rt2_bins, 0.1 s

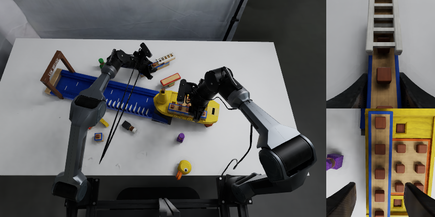R 292 -131 151, 3 18 -98, 97 -23 -1, 53. L 560 30 24, 32 -63 -71, -88 -47 2, 31. Camera -6 2 851, 38 -2 -92, -1 -100 2

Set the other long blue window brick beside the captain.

0 128 128 128 128 128 128 119 128 128 134 128 128 128 255
